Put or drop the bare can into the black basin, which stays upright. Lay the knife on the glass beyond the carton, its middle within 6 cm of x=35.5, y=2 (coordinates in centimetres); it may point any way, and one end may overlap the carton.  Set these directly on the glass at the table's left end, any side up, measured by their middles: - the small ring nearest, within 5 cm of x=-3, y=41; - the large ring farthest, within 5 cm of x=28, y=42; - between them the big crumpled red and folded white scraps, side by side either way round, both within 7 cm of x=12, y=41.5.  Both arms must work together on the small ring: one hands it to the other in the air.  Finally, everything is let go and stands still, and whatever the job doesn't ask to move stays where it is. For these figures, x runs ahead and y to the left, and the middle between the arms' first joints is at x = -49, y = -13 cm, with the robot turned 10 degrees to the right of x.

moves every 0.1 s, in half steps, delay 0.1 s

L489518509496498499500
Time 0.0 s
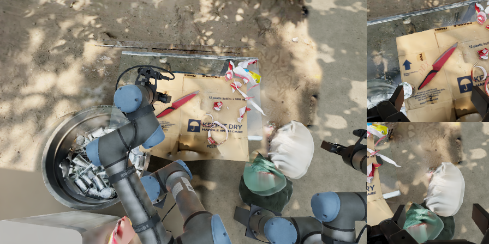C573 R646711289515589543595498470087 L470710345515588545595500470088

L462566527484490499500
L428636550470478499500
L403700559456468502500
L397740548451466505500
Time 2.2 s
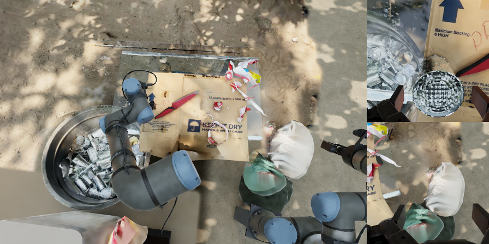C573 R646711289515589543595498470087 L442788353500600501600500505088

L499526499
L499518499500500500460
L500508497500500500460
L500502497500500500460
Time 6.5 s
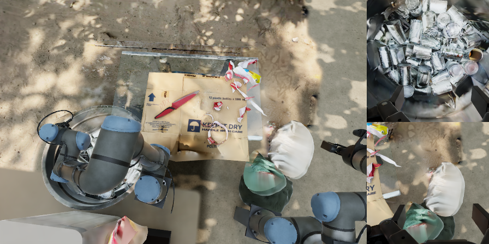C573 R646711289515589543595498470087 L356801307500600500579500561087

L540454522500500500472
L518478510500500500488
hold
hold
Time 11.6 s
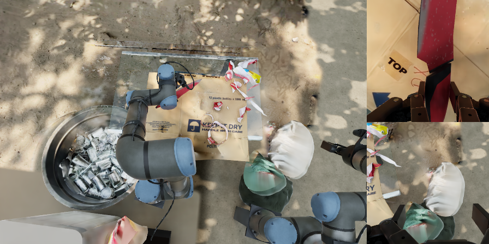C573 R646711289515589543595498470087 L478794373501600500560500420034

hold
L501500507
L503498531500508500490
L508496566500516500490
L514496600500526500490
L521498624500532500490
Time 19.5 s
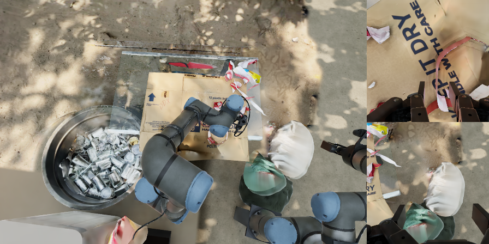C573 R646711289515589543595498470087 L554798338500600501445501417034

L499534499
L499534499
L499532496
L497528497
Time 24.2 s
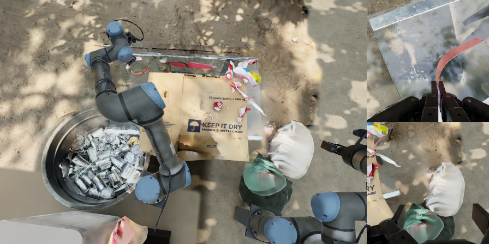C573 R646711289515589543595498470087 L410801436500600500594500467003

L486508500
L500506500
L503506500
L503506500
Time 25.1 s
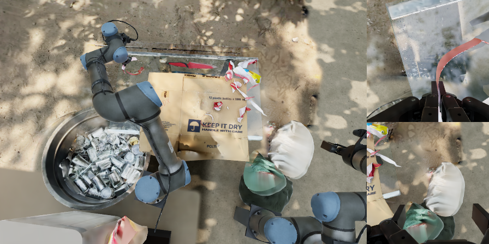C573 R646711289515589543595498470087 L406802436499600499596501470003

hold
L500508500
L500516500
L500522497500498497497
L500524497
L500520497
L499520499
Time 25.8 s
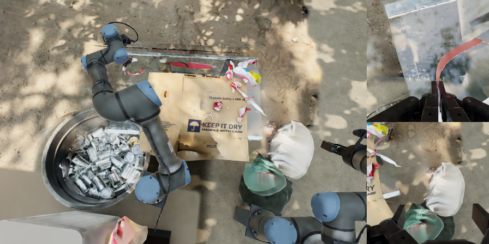C573 R646711289515589543595498470087 L406806436500600500596500471003

L499512499500500500523
L499506499500500500523
L499500499500500500523
L499500499500500500510
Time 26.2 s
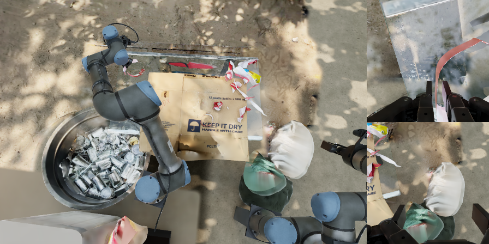C573 R646711289515589543595498470087 L406808436500600500596500471021

hold
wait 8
L506458497
L511416494
L541390484500500500536
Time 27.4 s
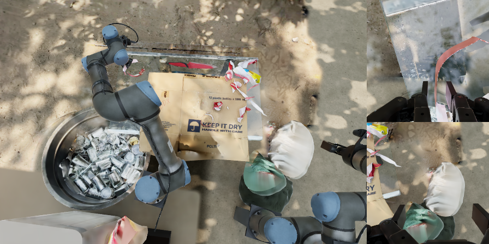C573 R646711289515589543595498470087 L406805435500600499596500471026

L565398477500500500536
L556440480500500500535
L525474491500500500522
L503500500500500500510
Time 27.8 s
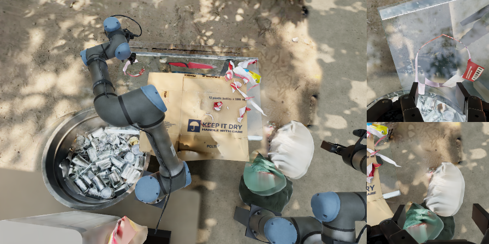C573 R646711289515589543595498470087 L414789432500600499596500471058

hold
hold
L521502504
L572506509
L647510515500504500500
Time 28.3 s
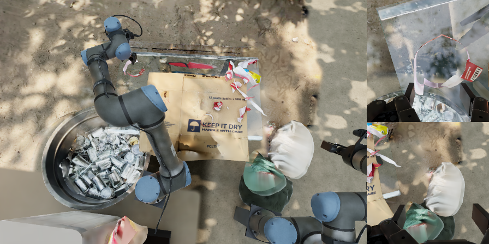C573 R646711289515589543595498470087 L416789432500600499596500471062

L725514510
L787516496501506501500
L701512489
L725512471500506500500
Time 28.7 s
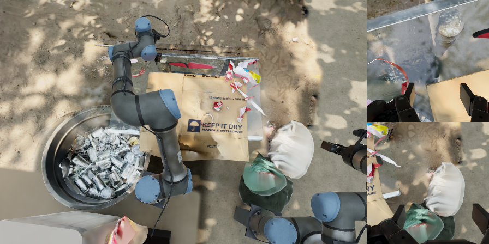C573 R646711289515589543595498470087 L456792433500600499595500469062

L771516444500506500500
L746514447
L741514420500504500500
L766516383500506500500
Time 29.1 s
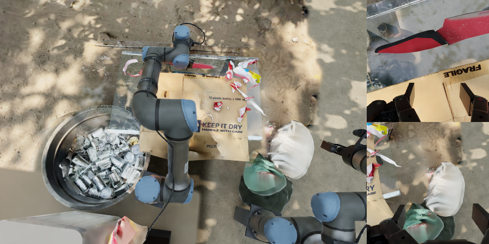C573 R646711289515589543595498470087 L497795425500600499594500466062

L738514392
L717514373501506499500
L718516346501504499500
L694514359
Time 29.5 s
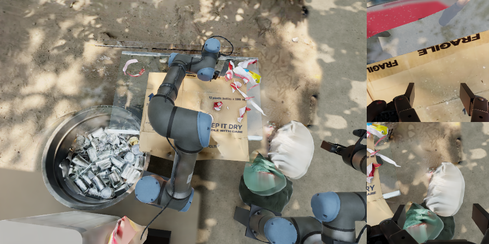C573 R646711289515589543595498470087 L539798404500600500593500463062

L660512360500504500500
L647512350500506500500
L678516307500506500500
L623510349
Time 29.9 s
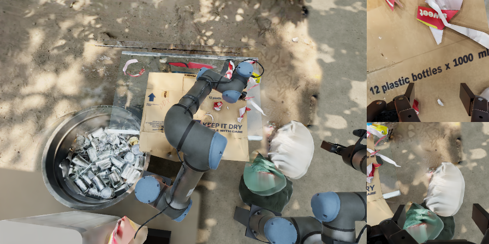C573 R646711289515589543595498470087 L572801375500600500591500460062

L573506403
L531502457
L508500489
hold
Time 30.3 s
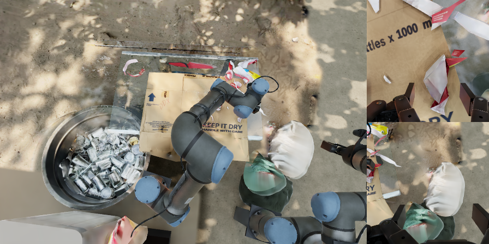C573 R646711289515589543595498470087 L585802359500600500591500459062

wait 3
L501504501500506500500
L504512501500512500500
L504520501500512500500
L504524501501510501500
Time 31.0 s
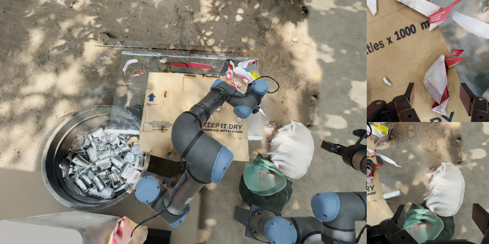C573 R646711289515589543595498470087 L585803359500600500589500455062

L501528501
L499532499
L499532499
L499530499
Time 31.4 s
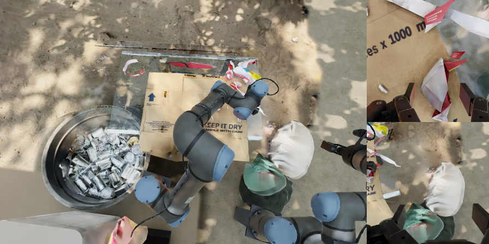C573 R646711289515589543595498470087 L586807359500600501588501452062

L500520500497500500460
L499512499497500500460
L499506499500500500460
L499504501500500500460
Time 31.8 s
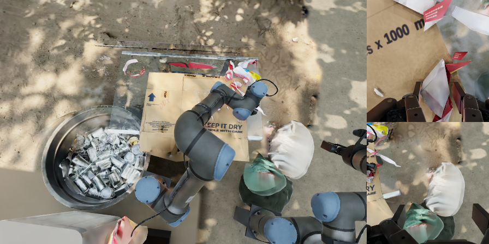C573 R646711289515589543595498470087 L586809359500600500588500452037

L499504501500500500470
L499502499499500501472
L499502501500498500472
L499502501500498500472
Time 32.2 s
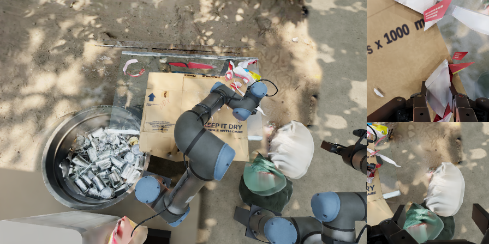C573 R646711289515589543595498470087 L586810359500600500588500452028

L496466501
L490430502
L465406507
L445408513
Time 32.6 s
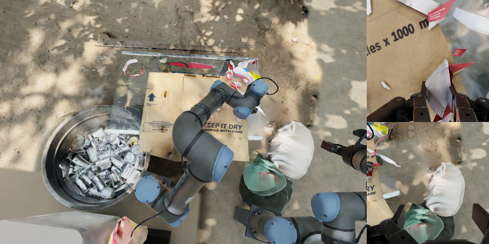C573 R646711289515589543595498470087 L584803359500600500588500453028

L453446510
L480474503
hold
hold
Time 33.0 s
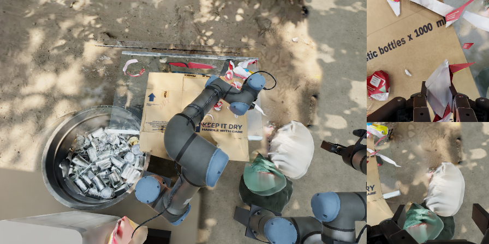C573 R646711289515589543595498470087 L578794361500600500588500453028

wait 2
L490500510
L462502536500496500490
L416506577500490500490
L367510613500484500490
L319512636500478500490
L275516647500474500490
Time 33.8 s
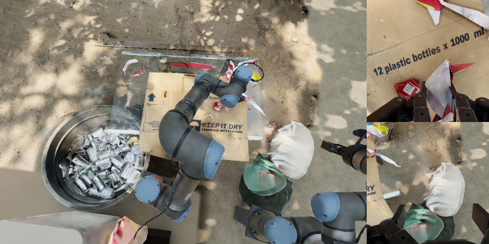C573 R646711289515589543595498470087 L561795375500600500591500459028

L236518644500472500490
L318512591500482500490
L301512577500480500490
L260514570500476500490
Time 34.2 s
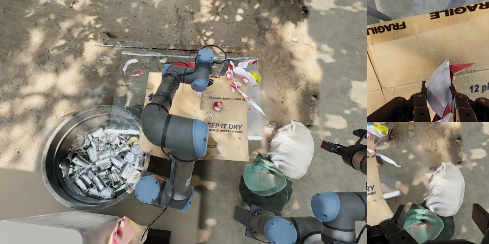C573 R646711289515589543595498470087 L522798397500600500596500473028

L283512562500478500490
L281512538500480500490
L257514522500476500490
L278512518500478500490
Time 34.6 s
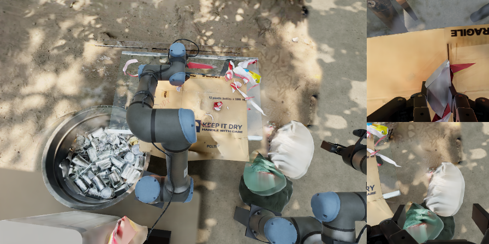C573 R646711289515589543595498470087 L483801406500600500599500486027

L292512498500480500490
L281514478500480500490
L215518459500472500490
L256514446500476500490
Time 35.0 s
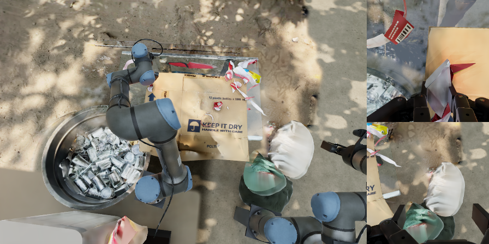C573 R646711289515589543595498470087 L439803405500600499600500501027

L301510443501480501490
L351508449501484501490
L411504466500490500490
L460502483
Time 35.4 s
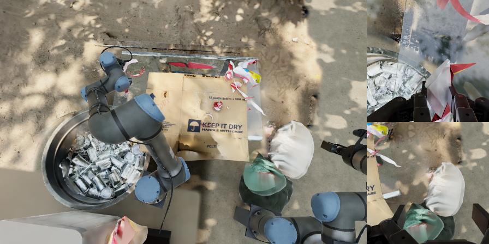C573 R646711289515589543595498470087 L405806396500600500599500513027

L490500496
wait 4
L497508500
L499516499
L500524500
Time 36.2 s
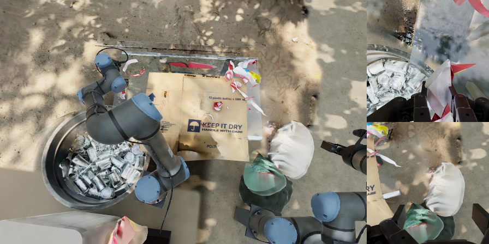C573 R646711289515589543595498470087 L402806395500600500599500514027

L501526499
L500524500
L501520499
L501512499500500500530
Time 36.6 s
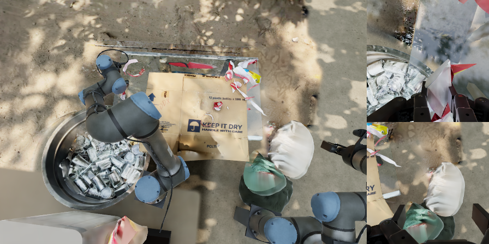C573 R646711289515589543595498470087 L402810395500600500599500514027

L501506499500500500530
L501504499500500500530
L501504499500500500521
L508466497500500500509
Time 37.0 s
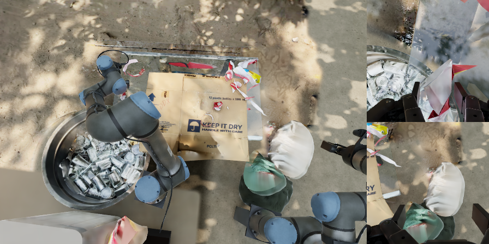C573 R646711289515589543595498470087 L402811395500600500599500514053

L516426496
L544400492501500501521
L565406494503500500521
L554444494501500501520
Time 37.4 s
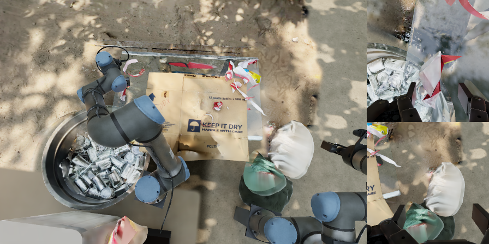C573 R646711289515589543595498470087 L407799394500600500599500514064

L524476498500500500507
hold
hold
hold
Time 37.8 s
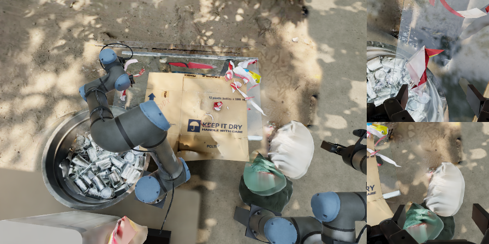C573 R646711289515589543595498470087 L411795393500600500599500514078

hold
L514500506
L554502516500506500500
L613506530500510500500
L674512539500516500500
L725516539500518500500
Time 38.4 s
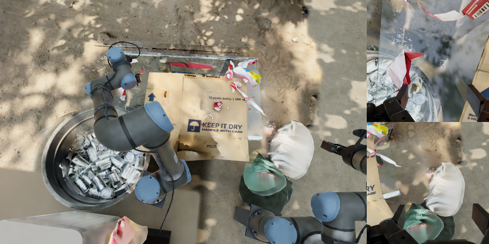C573 R646711289515589543595498470087 L424795397500600500599500510078

L766520526500522500500
L796522504500524500500
L809524476500526500500
L699516474500516500500
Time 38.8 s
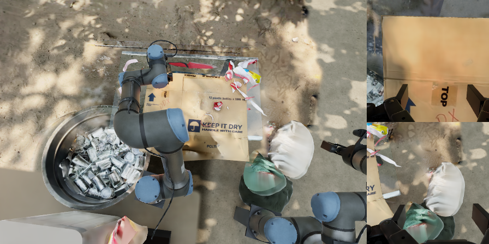C573 R646711289515589543595498470087 L472798401500600500600500496078

L696516454500516500500
L710516434500518500500
L779522398500526500500
L739520390499522501500
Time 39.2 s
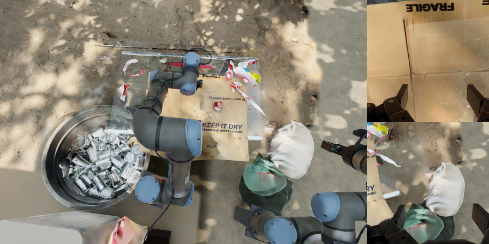C573 R646711289515589543595498470087 L513801391500600500599500484078

L694518393499518501500
L643514411500514500500
L587508443500508500500
L538504473
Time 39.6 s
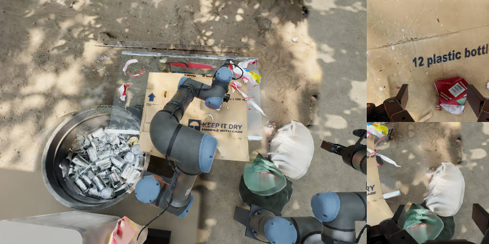C573 R646711289515589543595498470087 L547804374500600500596500473078

L508502491
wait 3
L501508501
L501518501
L501526501
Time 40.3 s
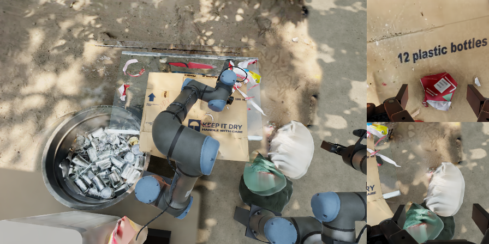C573 R646711289515589543595498470087 L550805372500600500596500473078

L503528500500502500500
L503526500
L503524500
L500516500500500500460
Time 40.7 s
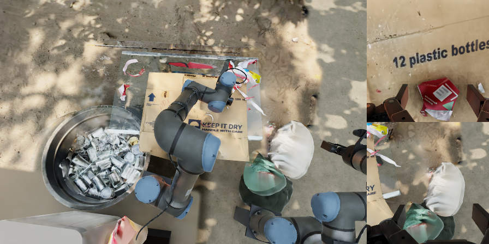C573 R646711289515589543595498470087 L550809372500600500596500472078

L500508497500500500460
L500502497500500500460
L500502497499500499460
L500500500500500500460
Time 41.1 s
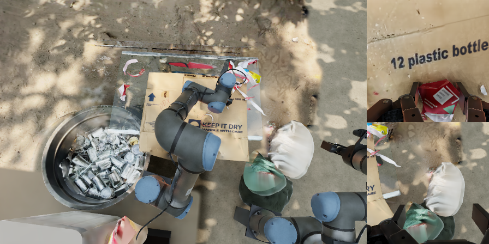C573 R646711289515589543595498470087 L550811372500600500596500472052

L500500500500500500460
L486464503500500500460
L475428503
L448404510
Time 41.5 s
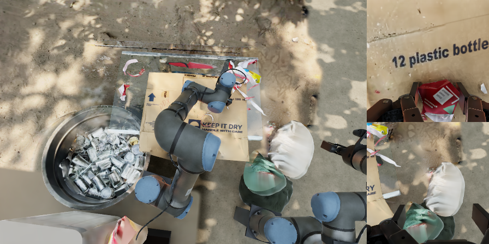C573 R646711289515589543595498470087 L549808371500600500596500472052

L428410516
L445446513
L476476504
hold
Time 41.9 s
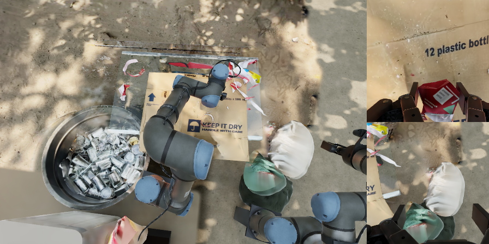C573 R646711289515589543595498470087 L539795374500600500596500472052

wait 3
L486502509500498500490
L447506534500490500490
L388512566500480500490
L326520592500470500490
L275526598500464500490
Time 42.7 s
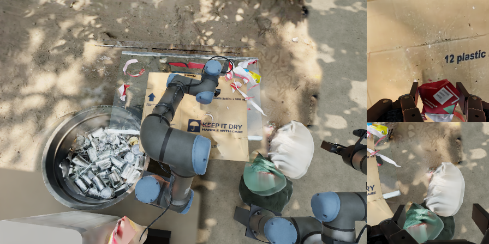C573 R646711289515589543595498470087 L527795381500600500598500479052

L234530592500460500490
L208532572500456500490
L198532548500454500490
L205532521499456501490
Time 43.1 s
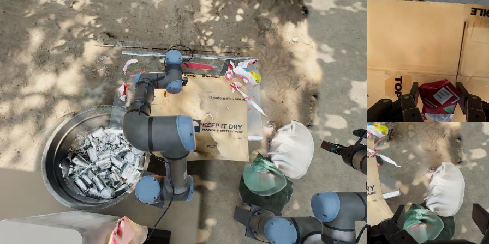C573 R646711289515589543595498470087 L480800396500600500600500505052

L227528496499460501490
L264526478499466501490
L319520471500472500490
L385514477500482500490
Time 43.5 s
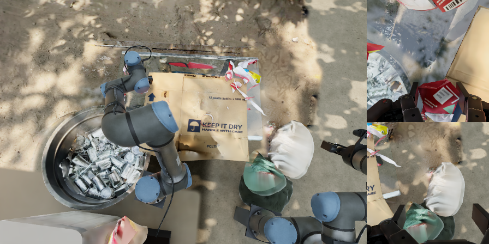C573 R646711289515589543595498470087 L433805396500600500596500529052

L448508488500492500490
L487504496
hold
hold
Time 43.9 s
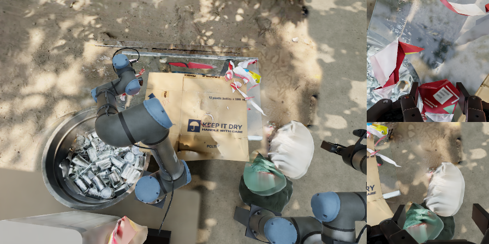C573 R646711289515589543595498470087 L423806394500600500594500534052

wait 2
L500510500
L497518500
L499524499
L499524499
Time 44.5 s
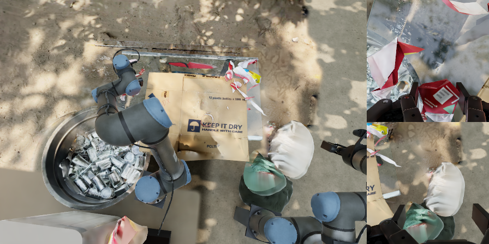C573 R646711289515589543595498470087 L423808394500600500594500534052

L500522500499498499490
L499520501
L500512500499500499525
L499504501500500500525
